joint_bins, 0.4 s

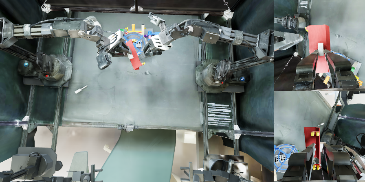R joints -12 -17 16 30 50 41, -4 -51 318, -24 71 -67, -35 58 74, 17. L joints 6 -11 13 -17 44 93, 13 18 295, -14 -71 -69, -23 70 -68, 12. Camera -291 -28 1016, 18 0 -98, 4 -100 0

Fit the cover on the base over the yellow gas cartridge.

125 129 125 131 133 118 70 129 121 132 125 131 123 0
